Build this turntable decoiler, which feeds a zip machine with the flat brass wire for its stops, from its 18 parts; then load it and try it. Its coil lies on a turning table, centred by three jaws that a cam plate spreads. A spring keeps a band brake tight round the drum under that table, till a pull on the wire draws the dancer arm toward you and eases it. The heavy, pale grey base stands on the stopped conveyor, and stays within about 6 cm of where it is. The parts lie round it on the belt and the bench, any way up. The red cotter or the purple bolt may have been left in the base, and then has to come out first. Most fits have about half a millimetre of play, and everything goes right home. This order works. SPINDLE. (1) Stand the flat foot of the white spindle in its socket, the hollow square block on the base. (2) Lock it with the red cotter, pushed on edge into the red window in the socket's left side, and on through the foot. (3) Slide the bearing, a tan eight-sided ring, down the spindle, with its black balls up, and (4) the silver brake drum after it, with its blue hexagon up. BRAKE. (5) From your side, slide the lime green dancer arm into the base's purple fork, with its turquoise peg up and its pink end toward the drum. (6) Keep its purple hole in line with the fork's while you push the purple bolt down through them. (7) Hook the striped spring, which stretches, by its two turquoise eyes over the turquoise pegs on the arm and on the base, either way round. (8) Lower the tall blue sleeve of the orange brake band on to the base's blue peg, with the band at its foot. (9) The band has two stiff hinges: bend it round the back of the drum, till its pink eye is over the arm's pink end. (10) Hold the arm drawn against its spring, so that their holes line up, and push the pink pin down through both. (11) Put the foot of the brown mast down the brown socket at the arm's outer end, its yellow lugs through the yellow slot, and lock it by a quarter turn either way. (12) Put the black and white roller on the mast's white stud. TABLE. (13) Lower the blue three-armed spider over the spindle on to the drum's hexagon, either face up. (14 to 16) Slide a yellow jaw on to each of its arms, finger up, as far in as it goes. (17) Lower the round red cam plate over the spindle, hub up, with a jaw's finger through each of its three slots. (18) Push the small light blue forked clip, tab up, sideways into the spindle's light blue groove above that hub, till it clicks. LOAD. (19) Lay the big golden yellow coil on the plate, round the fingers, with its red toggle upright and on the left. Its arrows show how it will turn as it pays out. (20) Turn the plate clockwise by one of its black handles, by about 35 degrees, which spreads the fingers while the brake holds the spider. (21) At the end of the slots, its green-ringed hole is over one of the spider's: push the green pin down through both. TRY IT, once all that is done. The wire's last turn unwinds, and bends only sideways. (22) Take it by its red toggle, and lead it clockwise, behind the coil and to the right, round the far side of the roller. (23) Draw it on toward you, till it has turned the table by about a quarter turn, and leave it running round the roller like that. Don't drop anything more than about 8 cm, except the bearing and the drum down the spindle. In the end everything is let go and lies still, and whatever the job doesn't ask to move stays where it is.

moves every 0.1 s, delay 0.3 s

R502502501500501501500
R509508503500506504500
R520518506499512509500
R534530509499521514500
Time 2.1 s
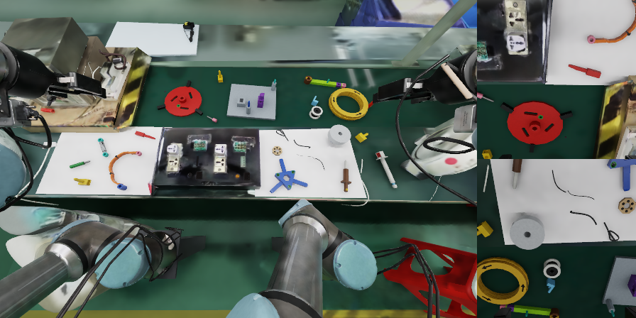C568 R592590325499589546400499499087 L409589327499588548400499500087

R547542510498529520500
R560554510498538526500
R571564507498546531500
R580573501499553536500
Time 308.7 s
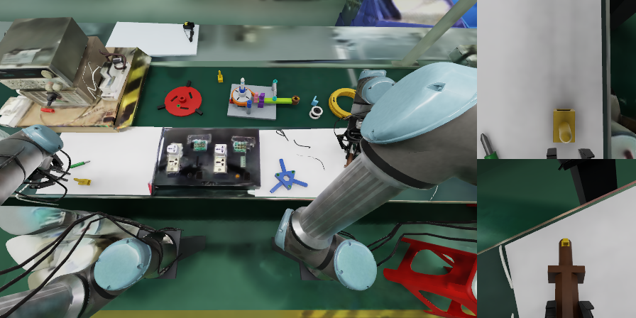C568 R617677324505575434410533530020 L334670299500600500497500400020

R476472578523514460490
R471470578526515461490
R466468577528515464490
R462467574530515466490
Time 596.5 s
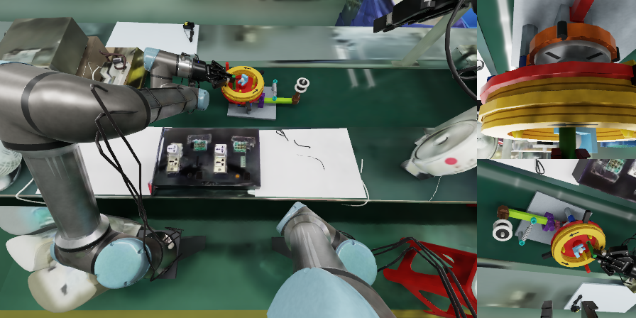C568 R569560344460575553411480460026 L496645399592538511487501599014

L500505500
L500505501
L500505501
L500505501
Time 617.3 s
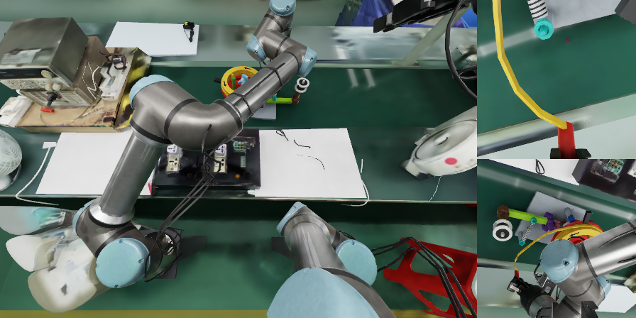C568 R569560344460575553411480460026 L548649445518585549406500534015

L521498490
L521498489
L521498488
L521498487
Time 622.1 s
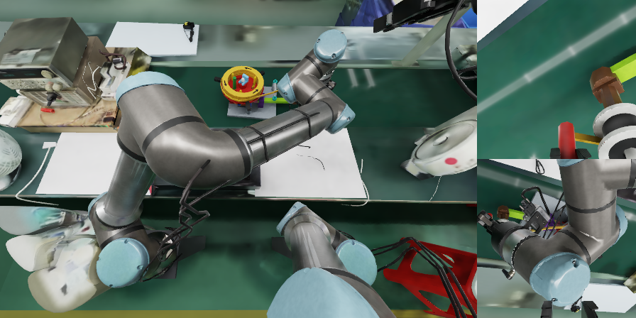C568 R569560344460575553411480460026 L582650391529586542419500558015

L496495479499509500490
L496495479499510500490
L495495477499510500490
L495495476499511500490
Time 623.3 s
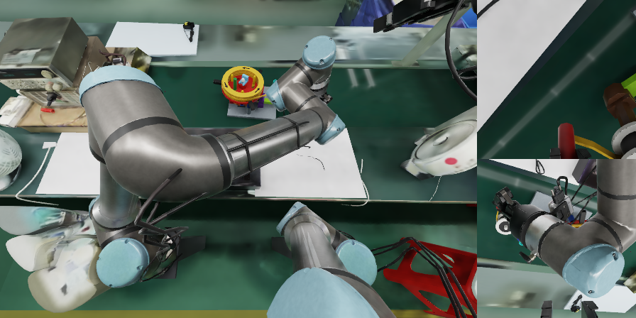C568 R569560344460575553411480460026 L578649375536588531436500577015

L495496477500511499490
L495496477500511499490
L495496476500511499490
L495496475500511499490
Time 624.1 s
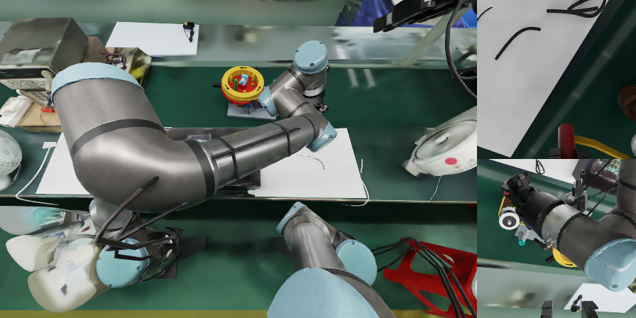C568 R569560344460575553411480460026 L576649364541588523451500587015

L495496476500511498490
L495496475500511498490
L495496475500512498490
L495496477501511498490
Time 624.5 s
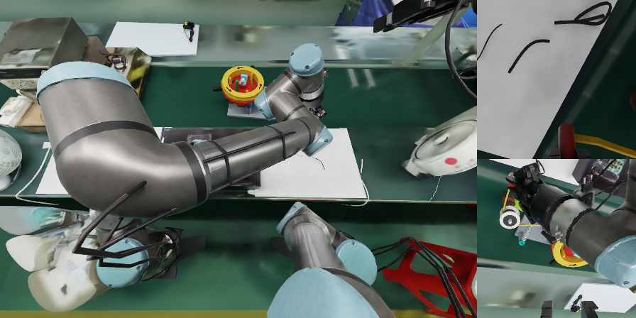C568 R569560344460575553411480460026 L575649359544588518460501592015

L495496477501511498490
L495496477501511498490
L495496476501511498490
L495496475501511497490
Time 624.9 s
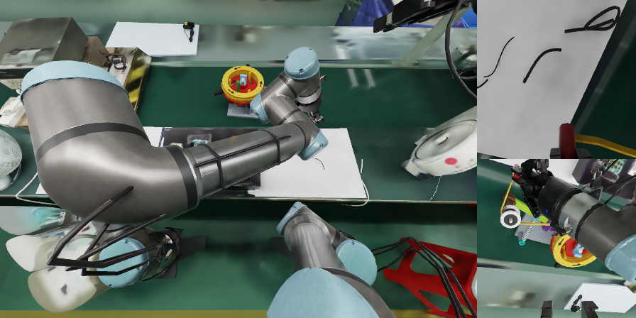C568 R569560344460575553411480460026 L574649353546588514469501595015

L495496475501511497490
L495496479500509498490
L495496479501510498490
L495496480501510498490
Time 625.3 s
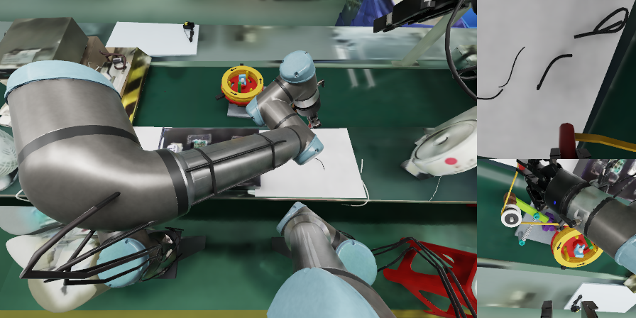C568 R569560344460575553411480460026 L573649347549587510477501597015

L495496479501510497490
L496496483501508497490
L498496492500505498490
L499496500500503498490
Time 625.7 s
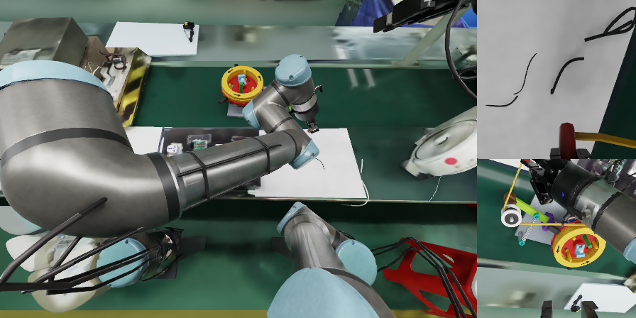C568 R569560344460575553411480460026 L572649342550586507486501599015

L501496506
L501496511500500499490
L501497512
L501498512
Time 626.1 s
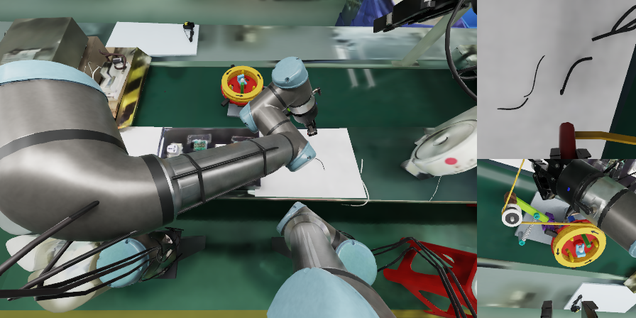C568 R569560344460575553411480460026 L571649340552585504491501600015

L501498511500499500490
L501498511
L501498510
L501498509
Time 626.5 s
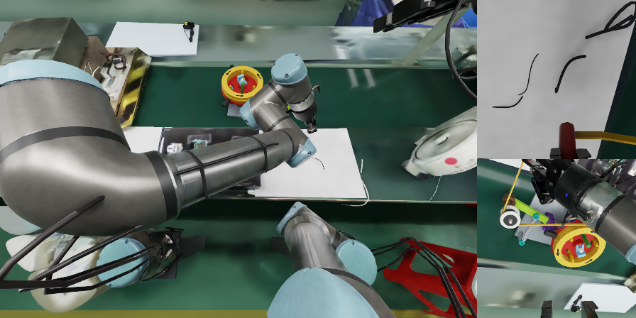C568 R569560344460575553411480460026 L571649342552585504491501600015

L501498508500499500490
L501498507
L500498506
L500498506
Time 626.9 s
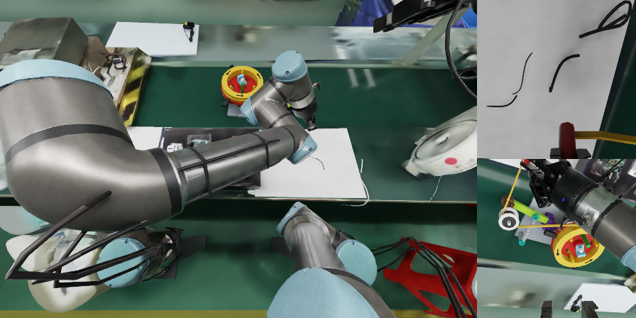C568 R569560344460575553411480460026 L572649345552585504490501600015

L500498506
L500498506
L500498505
L500498505501499499490
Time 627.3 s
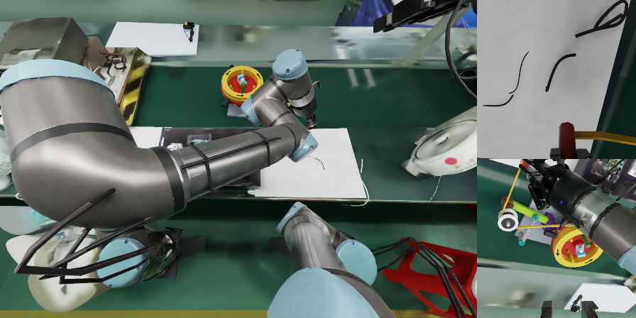C568 R569560344460575553411480460026 L572649346552585504490501599015

L500498505
L501498505
L500498505
L500498505
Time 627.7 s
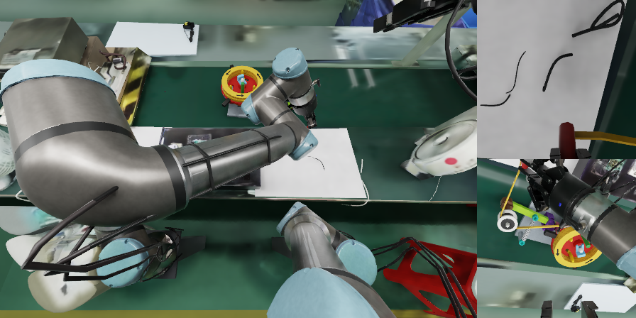C568 R569560344460575553411480460026 L572649347552585505490501599015

L501497505
L501497505
L501497504
L500497502
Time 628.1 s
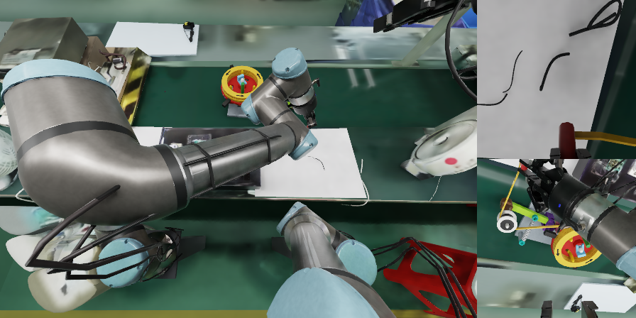C568 R569560344460575553411480460026 L572649348552585505489501599015

L500498501
L500498501
L500498501
L500498501
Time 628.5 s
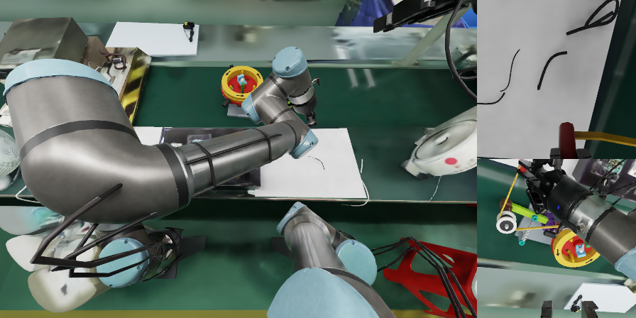C568 R569560344460575553411480460026 L572649349552585506489500599015

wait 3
L499499494
L499499488
L498500483
L498501479
L497502477
L497502477499501501490
L497502478
L497502479
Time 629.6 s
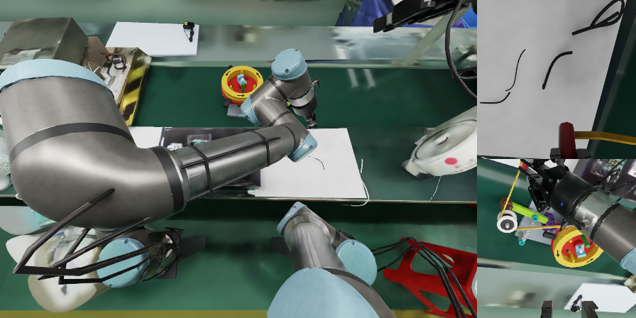C568 R569560344460575553411480460026 L572648346553585506489500599015

L497502480
L498502482
L498502483500501500490
L498502485
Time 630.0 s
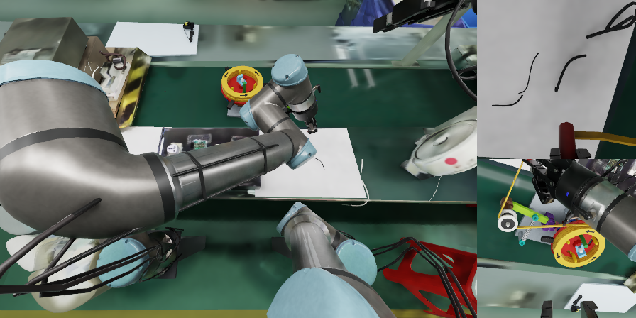C568 R569560344460575553411480460026 L571648341552585505489501599015

L498502486
L498502487
L498502488
L498501489
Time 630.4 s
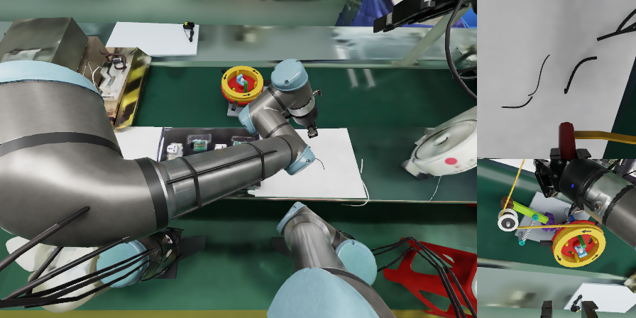C568 R569560344460575553411480460026 L571648337553585505490501599015

L498501490
L499501491
L499501492
L499502493
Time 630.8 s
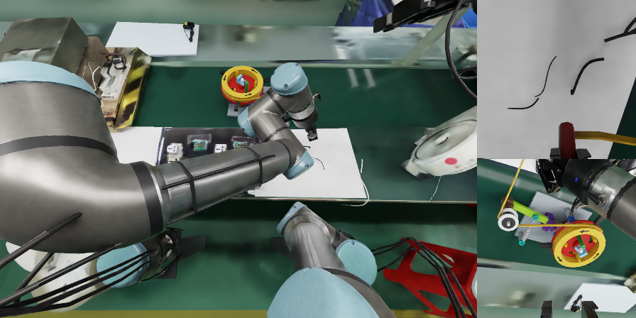C568 R569560344460575553411480460026 L571648335553585505490501600015

L499502493
L499502493
L499502494
L499502494
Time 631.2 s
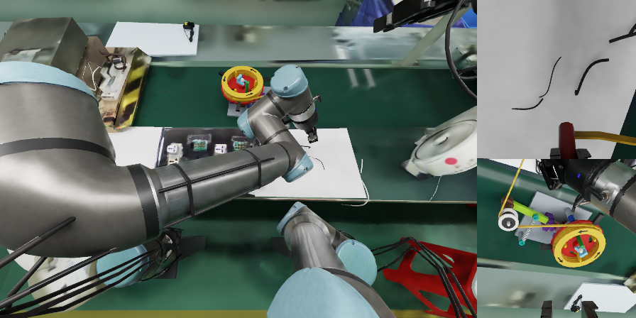C568 R569560344460575553411480460026 L570648333553585505490501600015

L499501494500501500490
L499501494
L499501494
L499501494
